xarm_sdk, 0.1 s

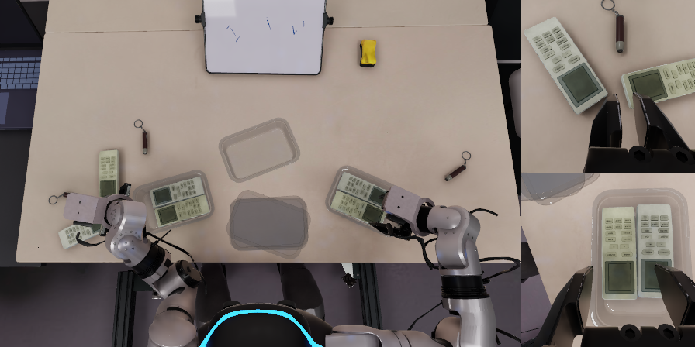R 227 -248 74, 24 55 -80, 91 -41 -1, 53. L 258 340 64, 24 61 -75, 97 -21 14, 14. Camera 153 -13 846, 21 1 -98, -2 -100 -2
right.set_servo_cartesian([227.2, -248.2, 74.0, -179.0, -36.5, 65.1])
right.set_gripper_position(520)
left.set_servo_cartesian([257.7, 339.5, 63.5, 169.5, -39.9, 84.6])
left.set_gripper_position(139)

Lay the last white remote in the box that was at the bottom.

right.set_servo_cartesian([227.3, -248.2, 74.1, -179.1, -36.5, 65.1])
right.set_gripper_position(528)
left.set_servo_cartesian([251.4, 341.4, 66.1, 173.7, -39.0, 93.0])
left.set_gripper_position(136)
